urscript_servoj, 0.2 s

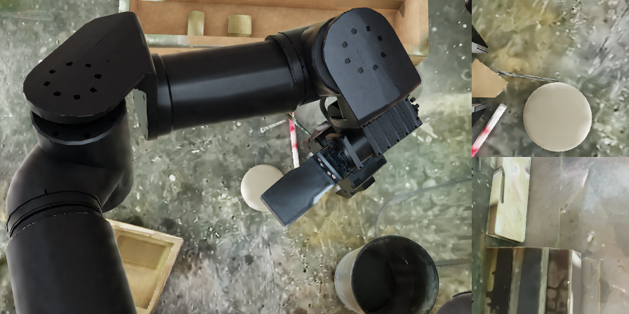R joints 0 -9 0 -117 -9 42 5, 565 -226 113, 95 16 -28, 16 -99 -2, 107. L joints -67 19 -90 -91 -41 -67 -72, 309 1 9, 0 0 -100, 79 61 0, 53. Camera 154 192 842, 20 -7 -98, -1 -100 7
servoj([-0.0065, -0.1506, -0.0071, -2.0467, -0.1623, 0.7359, 0.0884]) # right
rq_move(0) # right
servoj([-1.1664, 0.3247, -1.5665, -1.5931, -0.7074, -1.1720, -1.2619]) # left
rq_move(127) # left

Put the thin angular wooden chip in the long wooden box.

servoj([-1.1685, 0.3219, -1.5699, -1.5896, -0.7009, -1.1704, -1.2675]) # left
